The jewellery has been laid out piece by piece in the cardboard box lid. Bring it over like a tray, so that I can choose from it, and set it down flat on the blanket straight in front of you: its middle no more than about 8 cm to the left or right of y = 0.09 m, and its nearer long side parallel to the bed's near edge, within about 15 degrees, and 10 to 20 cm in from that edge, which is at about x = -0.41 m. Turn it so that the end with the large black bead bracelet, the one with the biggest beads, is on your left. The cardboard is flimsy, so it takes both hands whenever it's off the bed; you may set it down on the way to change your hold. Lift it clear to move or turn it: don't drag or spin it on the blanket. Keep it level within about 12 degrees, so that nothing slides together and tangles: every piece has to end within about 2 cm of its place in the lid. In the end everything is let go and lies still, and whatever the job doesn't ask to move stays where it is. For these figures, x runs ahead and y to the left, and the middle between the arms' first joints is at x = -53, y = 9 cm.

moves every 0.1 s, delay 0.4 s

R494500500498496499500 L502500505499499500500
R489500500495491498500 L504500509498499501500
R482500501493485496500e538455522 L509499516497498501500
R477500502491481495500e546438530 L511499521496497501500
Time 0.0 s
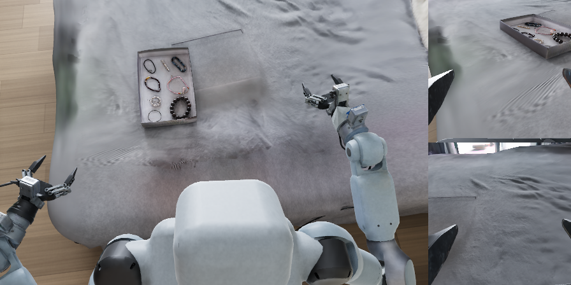C569 R584739397473528592596499529102e623747243 L390738325530526592595499469101e419732183

R474503502489477492494 L516498526495498502494
R472504502489475491494 L516498528494497502494
R473503503490475489490e514449556 L517498529494497502490e474488509
R473502504491476488493e498475562 L518499529495498502493e470483510
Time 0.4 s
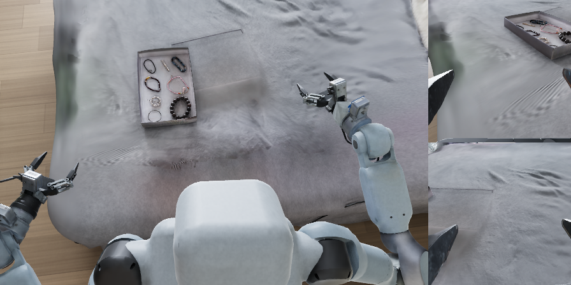C569 R577739396459536584589499545102e632737250 L391738329526530592596499473101e417731185

R472501505492475488488 L519503527493498502489
R468496506493474489491 L518503526493497501492
R468496506494475488487 L518500528495497501487e467486522
R469497507496475487491 L517500529495497501491e460472523
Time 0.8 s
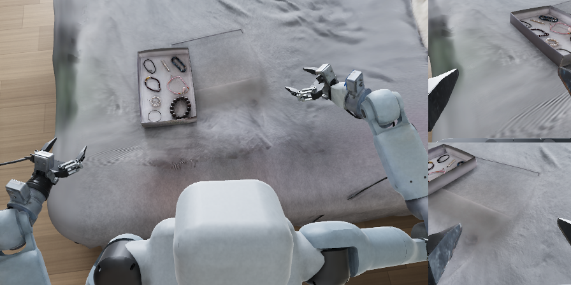C569 R564741395438554557567498575093e641716270 L396737341519538590598499479093e408730189

R469499506498475487486e469469560 L517505526493497501486
R469500505498475487490e466463555 L516506526493497501491
R472503504500475485486 L516507526493497501486e462465538
R470503504501475485491 L515507526493497502490e465465543
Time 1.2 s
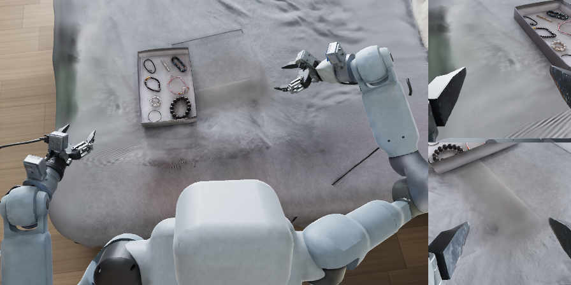C569 R551742395434571524533498594079e633713297 L401738352513546588599499486080e395725198

R473504504502475484487e458426537 L514507526493497502487
R477506506504476484491 L513507527494497501491
R478507506506476484489 L512505528494497500489
R477507505507476485493e440450520 L511506528494496500492e482458554
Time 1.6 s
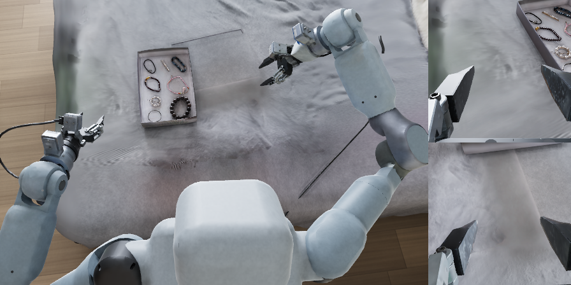C569 R537743396443582499494497600064e618698320 L408740363507555583600499492064e380711213

R475506504508475486491 L510506529494496501491e487458556
R476507506509476487494 L511509527493496501494
R473508504509476489494 L510508528494495501494
R472507504510475490500e455484504 L510507529494496501500
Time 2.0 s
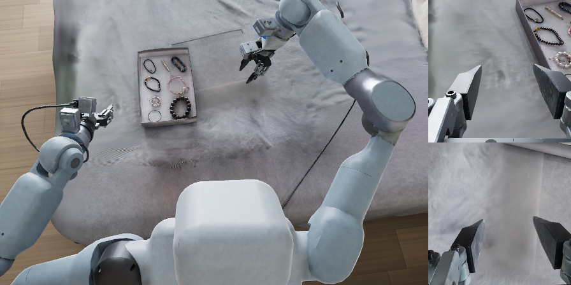C569 R525745397464592486456497590050e599674333 L414742374503562578600499497050e370698234

R470507503511474491500e460483500 L510507529494496500500e508464552
R471507504513475492500 L509507529494495500500e512464551
R471508502513475494500 L505507528494495501500
R470509500513474495500 L508508529494495500500
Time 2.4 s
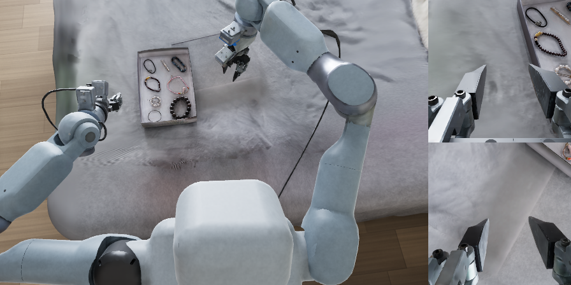C569 R514748399486598489426497567042e577664338 L419746384498569572600500503042e368683257

R469509499513474496500 L508510529494495500500
R468510498513474497500 L509508530495495500500
R472509498511477498500 L507508527495496500500
R475509497509480499500 L507507524496496500500
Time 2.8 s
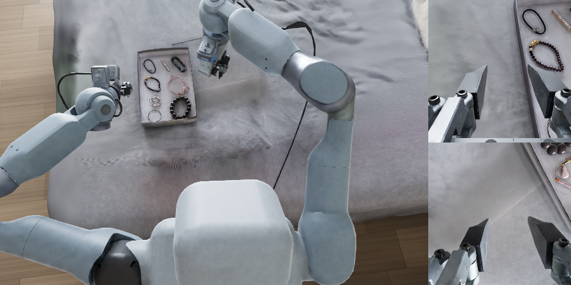C569 R502750403498600505406496535041e565659339 L425749395494576565600500509041e374671277

R483507499507485500500e506512504 L504506518497497500500
R488506498505489500500e510516506 L503504513498498500500e513492517
R492504496501495501500 L501502507e508493508
R495502495 L499499503
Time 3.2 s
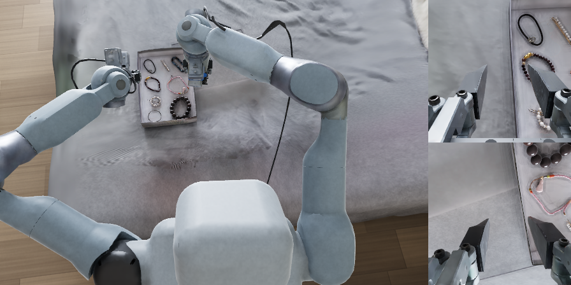C569 R489754405496597523400496499041e560657338 L430753405490581558599501515041e382666293

R498500498
hold
hold
hold
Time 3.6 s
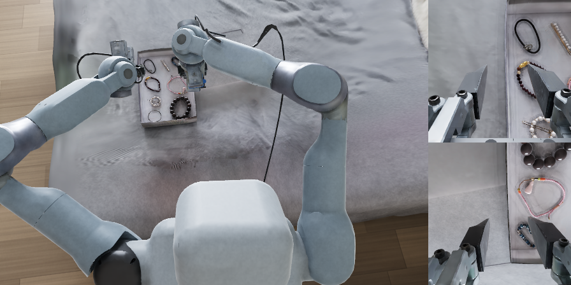C569 R485755405494596528401497487041e562660339 L431754410489583555598501517041e387664299

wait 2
R500509500500499501494 L500508501500500500495
R500518500500499501494 L499516501500500500495
R501528499500500502492 L499528499499500501492
R501534500500500502494e509530508 L499533499499499502494
R502533500500500501492e508533508 L500531498499500501492
R499529497499501501494 L500527498500500501494
R498519498499500501488 L499519499500500501487
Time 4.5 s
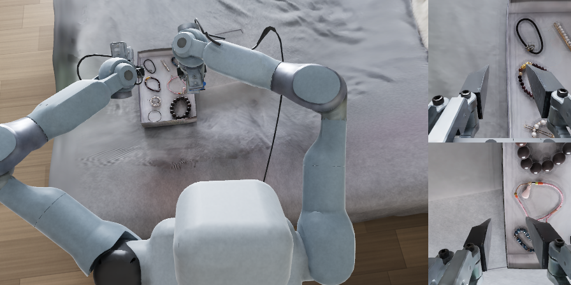C569 R483759405491595529401496485036e562663340 L431758410489582556598501518036e387665300

R499513500500500500490 L501515498499501500490
R502507502501500500475e502511502 L501507500500500500476
R502503502500500500480e503509501 L500503500500500500480
R501501500499501500490 L501501500500500500490
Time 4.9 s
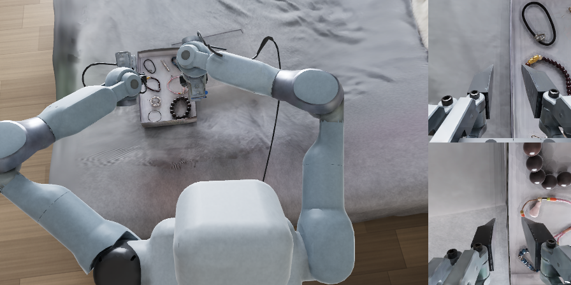C569 R484771404490595528401494485026e564672342 L431769410487582556598503519026e388668303

hold
hold
hold
hold
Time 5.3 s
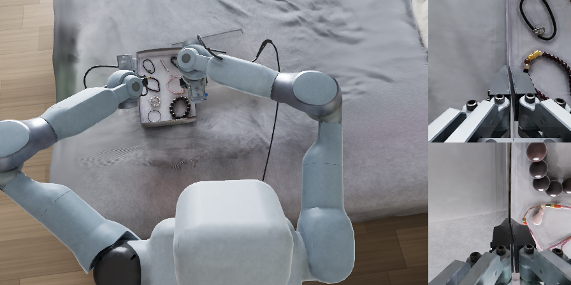C569 R484774404490595528401494485002e565676343 L431771410488582556598502519002e389669304

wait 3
R500493501 L500494499
R500487501 L500488499
R500477502 L500478501
R500471502e507494499 L500472502
R500475502e507498499 L500475502
R498483501 L499482501
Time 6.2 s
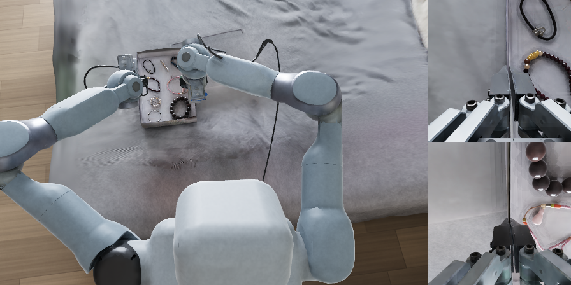C569 R484773404491596528401494486002e565675343 L431770410487582555598503519003e389669304

R499491501 L499491500
R500495501 L500495501
R500497501 L500498500
R500497501 L500498500
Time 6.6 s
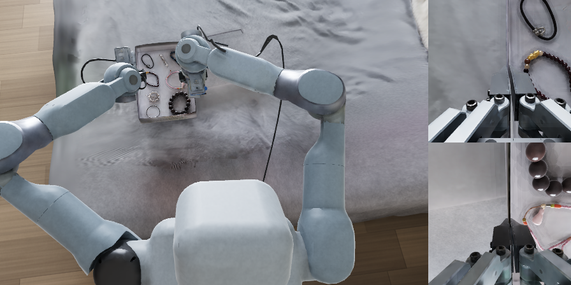C569 R484764404491596528401495486002e566673342 L431762410487582555598503519003e388666302

R500497501 L500498500
R500497501 L500498500
R500498501
hold
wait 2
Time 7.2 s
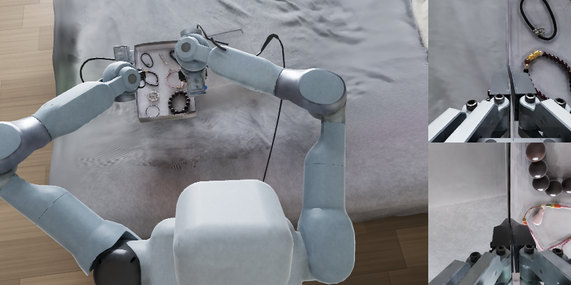C569 R484763404491596528401495486002e566673342 L431760410487582556598503519003e388666301

R504499493501502500498 L504499497500503500498
R508498486501504500498 L509498494500505500498
R513495476501507500498 L515496489500507500498
R516493469501509499498 L519493486500509500498
R520494461500510499498 L525495482501512499498
R522496456501512499498 L528497479501514499498
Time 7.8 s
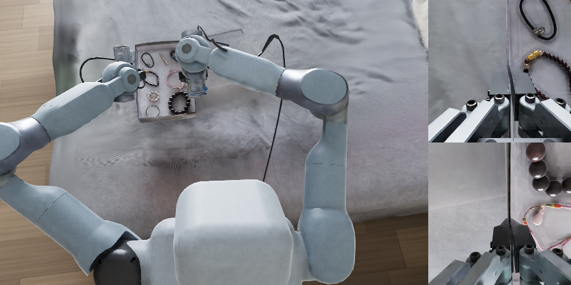C569 R485762402491595529401494488002e568672342 L432760409489582556599502516003e387665300

R523499453501513499498 L531501476500514499498
R523500452501513498498e512479492 L532502476500514499498
R523501452500513498498e508476491 L533503476500514499498e498494493
R524501454501512498498 L534503476501514499498e499493495
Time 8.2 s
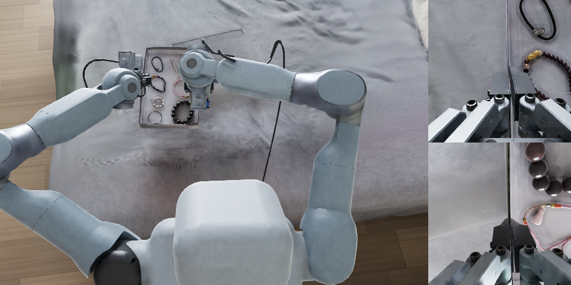C569 R492760389496595531400495503002e575668340 L440757404498581558600501502003e385665296

R518509464501509499498 L526510481501511499498
R512516473500506499498e496489497 L519517485500508499498
R507516485499503499498e492488497 L509517491499504500498
R505512494 L505513495
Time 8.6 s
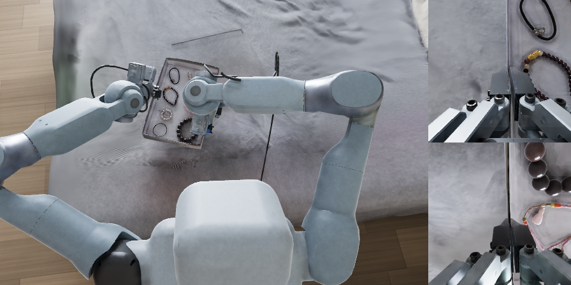C569 R500759370504595532403496524002e580661337 L453757394511581558598500482002e383664293

R502507499 L502507499
R501504499 L500504499
R500503499 L500502500
R500503499 L500502500e502495501
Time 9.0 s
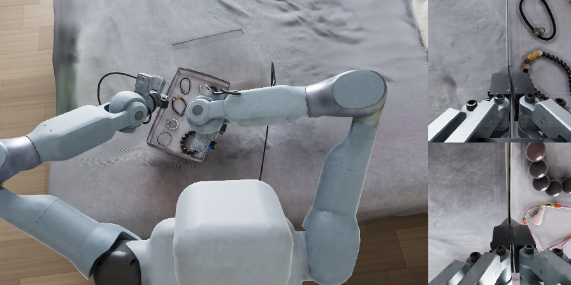C569 R504764360507595532405497531002e580658336 L460762389517580557596499472002e382665293

R501503499 L500502500
hold
hold
R500503500 L500503500
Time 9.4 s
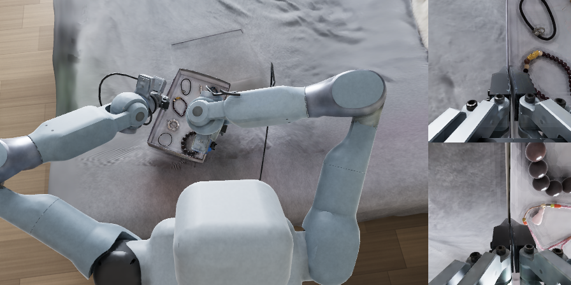C569 R505765360507595531405497532002e580658336 L460763389517581557596499472002e383665293

R500506500 L500506500
R501505500 L500505500
R501505500e495493498 L500505500
R500506501e494492498 L500505501
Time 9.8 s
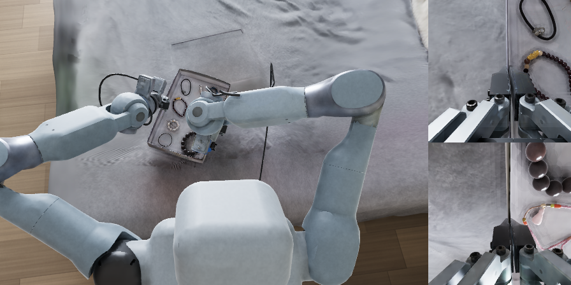C569 R505765360507595532405497531002e580658336 L460763389517581557596499472002e383664294

R501503501 L501504501
R501504501 L500504501
R500505500 L500505501
R500504500 L500505500
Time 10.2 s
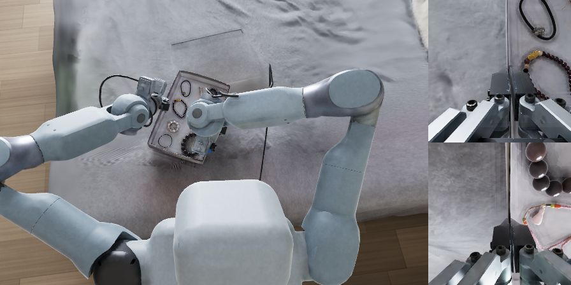C569 R505767360507595531405497531002e579658336 L460766389517581557596500472002e383665294

R500505501 L500505500
R500506501 L500506501
R500504500 L500505501
R500505500 L499505500
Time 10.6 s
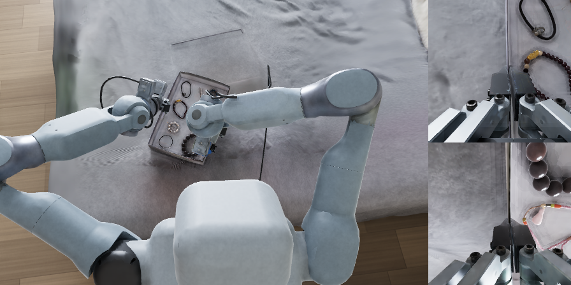C569 R505769360508595532405497531002e578657336 L460767389517581557596499472002e384666295

R499506501 L499507500
R500500500 L500500500
L500500500
hold
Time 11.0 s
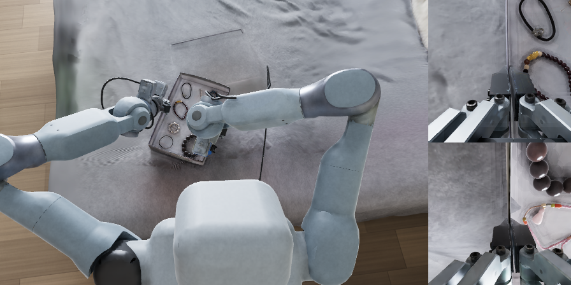C569 R505770360508595532405497532002e578658336 L460769389517581557596499472002e384666296

hold
hold
R500501500500500500520
R500501500500500500520
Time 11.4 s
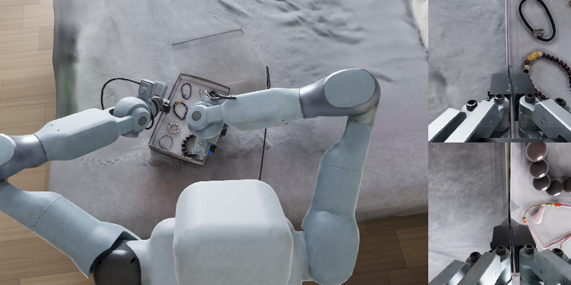C569 R505770360508594532405497532002e577658337 L460769389517581557596499472003e384666296

R500500500500500500516
R499500500500500500505
hold
hold
hold
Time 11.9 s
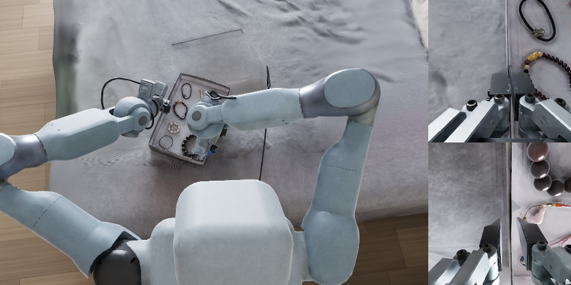C569 R505771360508594532405497532019e577658337 L460770389517581557596500472003e384666296

R499500500495500502500
R500500499490500503500
R500499502483501506500
R499499501477501507500
R500498505476502508500
R499498505475502508500
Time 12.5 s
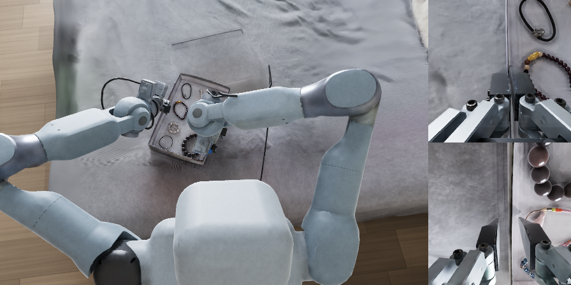C569 R505771359506596527405498531021e579659337 L460770389517581557596500472003e384666296

R500499505481502506500e499510503
R499500506488502504500e494501502
R501500505495500501500
R502501504
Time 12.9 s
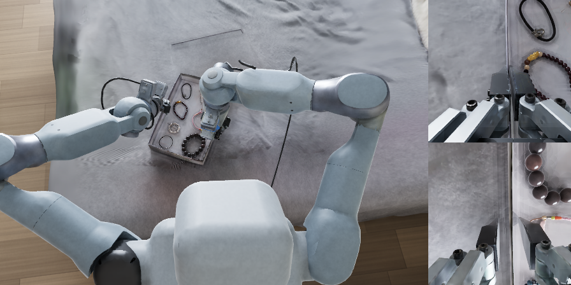C569 R504771357496600493405498531021e586666337 L460770389517581557596500472003e384666296

hold
hold
hold
hold
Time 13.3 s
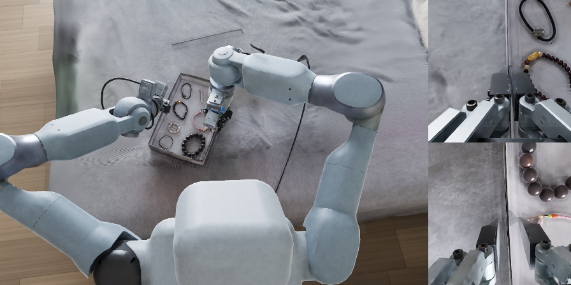C569 R504771358490597478406497533021e585669338 L460770389517581557596500472003e384666296

R501500500500500500478
R501500500500500500478
R501500500500500500488
hold
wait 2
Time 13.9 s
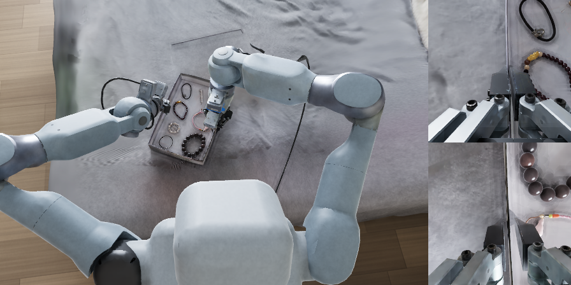C569 R504771358490597478405498533007e585669338 L460770389517581557596500472003e384666296

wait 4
R500493500 L500493500
R500486500 L500487500
R499478501 L500478501
R499473501e497474494 L499473501
R499477502e495472493 L499476502
R499483503 L499482503
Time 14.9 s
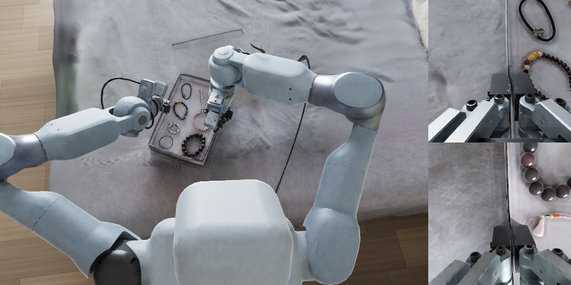C569 R504770358490597478405498532002e585668337 L460769389517581556596499472003e384666296

R499492501 L499491501
R499496501 L499496500
hold
hold
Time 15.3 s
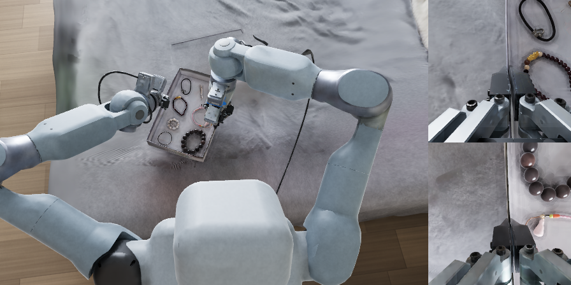C569 R505761358490597478406497533002e585661336 L460760389517581556596499472003e383663293

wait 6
R500500495500504500498 L504500500501504500498
R501499489500507500498 L508499500501507500498
R501498482501511500498 L515499499500511500498
R500497477501515500498e513481488 L519497499500515500498
R500495473501517500498e515480486 L523495497500518500498e508486504
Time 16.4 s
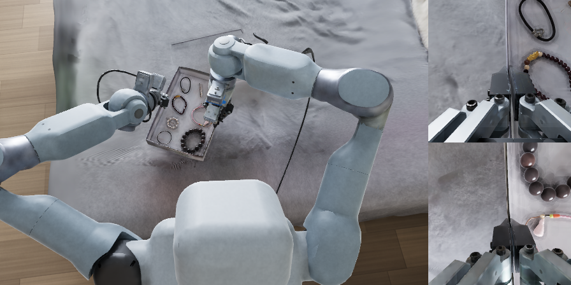C569 R504760358490597478406498534002e585659335 L460758389517580557596500471003e383662292

R501494472501518500498 L526493497500519499498e510482506
R499496472501519500498 L527495495501520499498
R498499472502520500498 L528499494501520499498
R497500473502519500498 L530501493500520500498e515488515
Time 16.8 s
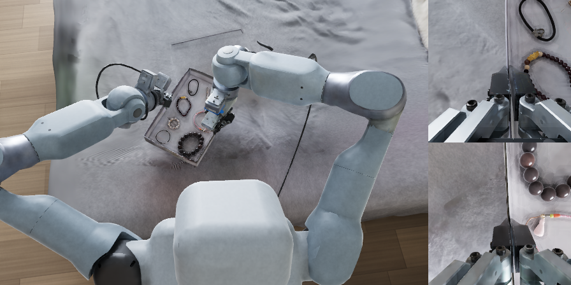C569 R504759350486597481414498551002e590655332 L467757389527580554589500454003e383662293

R497501474501519500498 L531502491500520500498e518486517
R495500476501519500498 L530501490500520500498
R495500478501519499498e502492495 L530501489500520499498
R495501480501519499498e485463485 L531502488500520499498
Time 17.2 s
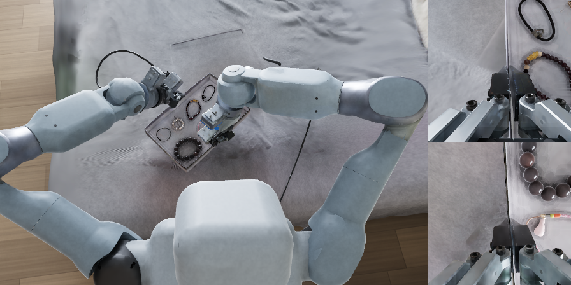C569 R503757339482597487433498574002e596651327 L478755387543579544571500430003e387657296

R496501482502519499498 L532501487500521499498
R499503485503519498498 L533501487500521499498
R499505486502519498498e472462482 L533503486500520499498
R501510489502515497498e474474489 L526509488500515499498
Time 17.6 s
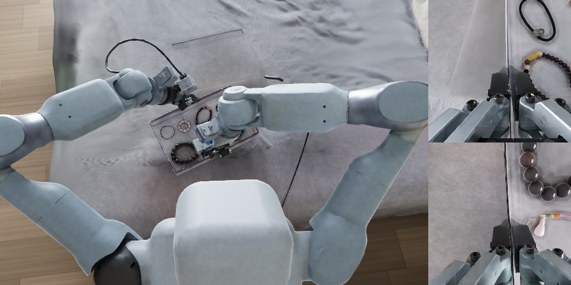C569 R500757329479598492458498591002e598648324 L491755382554578530547501412003e394653302

R502514494502511498498 L520512491500512499498
R501514495500506499498 L512513494500507500498
R501512497e479488495 L506512497500503500498
R500507499e482486492 L502507498
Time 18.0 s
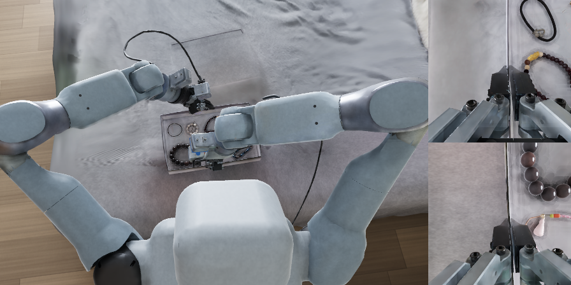C569 R497758322479598500486497599002e588633318 L504756375562578513520501402003e401653310

R502502501 L502502500
hold
hold
R501504500 L501503500
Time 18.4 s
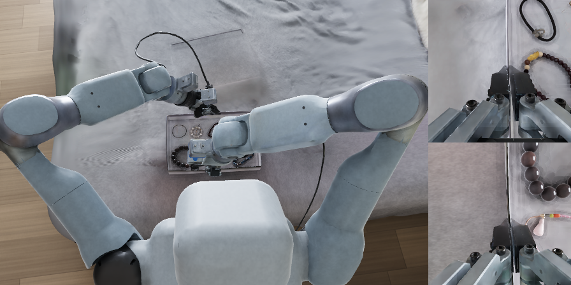C569 R497763320481598502494497600002e581629318 L508761373563578508511501401003e405655314

R501506500 L501505500
R500505500e484488492 L500505500
R500506499e481486491 L501505499
R502506500 L501505500
R501505500 L501505500
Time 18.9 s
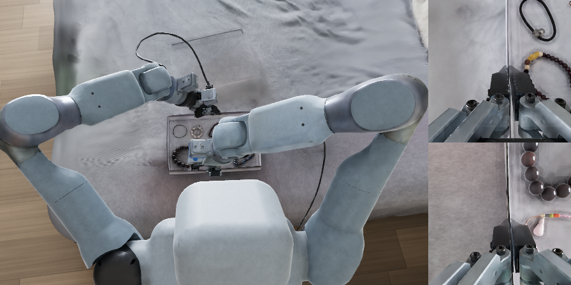C569 R497764321481598502494497600002e579628317 L509761373563577508511501401003e405656314

R500505499 L501505499
R500507499e492499500 L501506499
R500506499e492498499 L501505499
R501505500 L501505500
